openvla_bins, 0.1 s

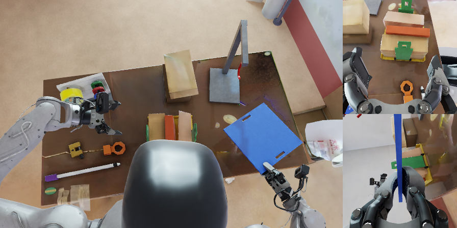R 372 202 1058, -47 -77 43, 0 49 87, 6. L -188 21 987, 88 8 47, 11 93 -35, 99. Camera 1224, 1 -35 -93

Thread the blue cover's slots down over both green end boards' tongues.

118 122 121 132 121 118 0 128 128 128 128 128 128 211
